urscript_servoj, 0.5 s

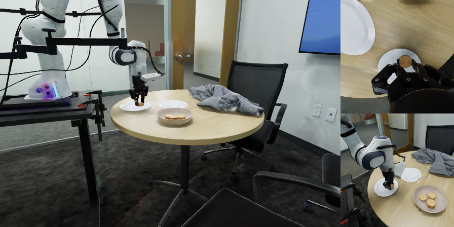R joints -18 29 9 -143 -23 169 -120, 439 -29 45, -1 0 -100, -75 -67 1, 46. Camera 326 -1248 415, 22 91 -34, 97 -24 0
servoj([-0.3093, 0.4996, 0.1592, -2.4974, -0.4047, 2.9578, -2.0967])
rq_move(122)

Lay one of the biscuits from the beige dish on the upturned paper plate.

servoj([-0.2653, 0.5119, 0.1355, -2.5052, -0.4231, 2.9893, -2.0632])
rq_move(239)
